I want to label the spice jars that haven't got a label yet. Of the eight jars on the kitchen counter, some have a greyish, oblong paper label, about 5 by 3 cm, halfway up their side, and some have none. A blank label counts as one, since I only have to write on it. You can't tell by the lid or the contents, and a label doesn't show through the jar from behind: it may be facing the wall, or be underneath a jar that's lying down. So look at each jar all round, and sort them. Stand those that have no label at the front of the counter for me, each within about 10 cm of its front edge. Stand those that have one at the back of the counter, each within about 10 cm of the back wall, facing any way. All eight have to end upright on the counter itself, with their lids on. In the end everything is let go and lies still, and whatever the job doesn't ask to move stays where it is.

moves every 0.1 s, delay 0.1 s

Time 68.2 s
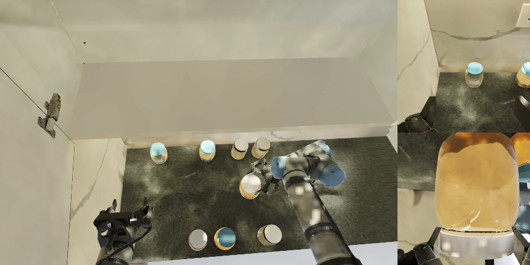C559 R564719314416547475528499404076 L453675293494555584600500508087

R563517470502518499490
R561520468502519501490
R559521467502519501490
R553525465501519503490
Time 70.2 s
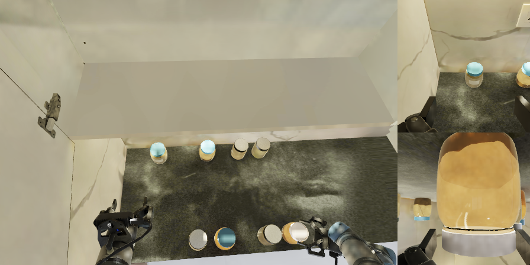C559 R614754279412533534464500407087 L453675293494555584600500508087

hold
hold
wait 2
R512495496
R523490493
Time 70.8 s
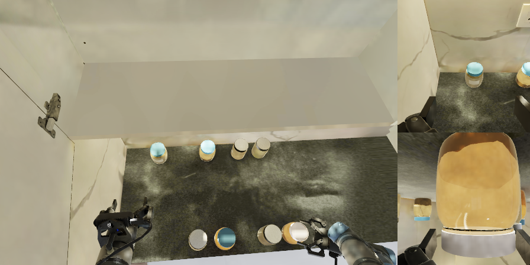C559 R615754279412533534464500407087 L453675293494555584600500508087

R527473505
R522461521
R514459529
R508467526
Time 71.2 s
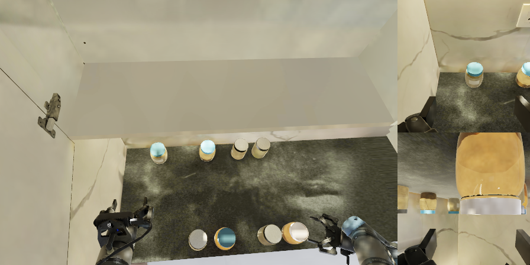C559 R624742284412533534464500407087 L453675293494555584600500508087

R502483514
R501492506
hold
hold
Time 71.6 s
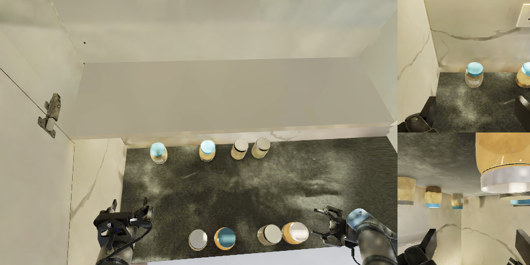C559 R625737287412533534464500407087 L453675293494555584600500508087

hold
hold
hold
hold
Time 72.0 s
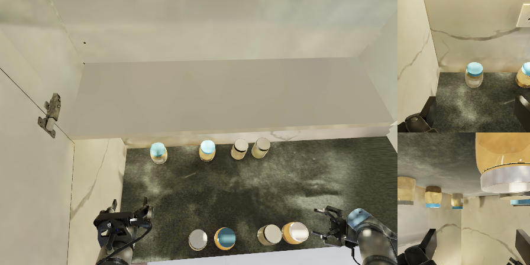C559 R625737287412533534464500407087 L453675293494555584600500508087

hold
hold
hold
hold
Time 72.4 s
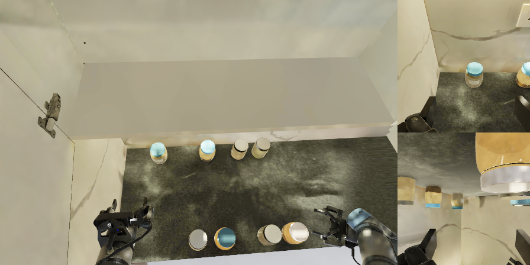C559 R625737287412533534464500407087 L453675293494555584600500508087

hold
hold
hold
hold
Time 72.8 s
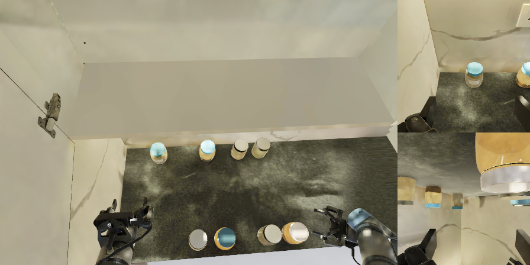C559 R625737287412533534464500407087 L453675293494555584600500508087

done
